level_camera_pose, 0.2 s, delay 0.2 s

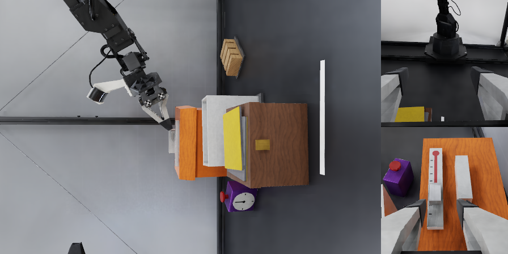R -586 53 -2, -12 48 -87, -99 -2 12, 29. L -306 -88 -161, -5 0 100, 100 -3 5, 61. Camera 227, -98 17 -2, 17 98 0
R354513250488548413401498512029 L424478210495500600600497505061

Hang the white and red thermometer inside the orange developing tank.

R355516249490550414401499511028
